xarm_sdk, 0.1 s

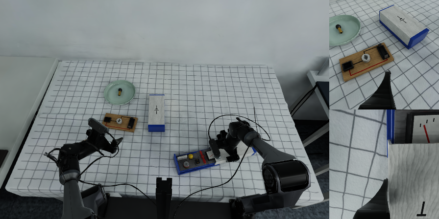R 233 -249 46, 0 -1 -100, 96 29 -1, 82. L 233 247 167, 66 -42 -62, -54 -84 0, 70. Camera -133 21 928, 55 2 -83, 5 -100 1
right.set_servo_cartesian([233.4, -249.0, 45.5, -179.6, 0.7, 106.9])
right.set_gripper_position(697)
left.set_servo_cartesian([232.8, 246.5, 167.3, -179.8, -51.4, -32.7])
left.set_gripper_position(598)

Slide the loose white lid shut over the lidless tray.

right.set_servo_cartesian([230.9, -245.0, 45.6, -179.4, 0.4, 106.8])
right.set_gripper_position(601)
left.set_servo_cartesian([232.8, 246.5, 167.0, -179.8, -51.4, -32.6])
left.set_gripper_position(595)
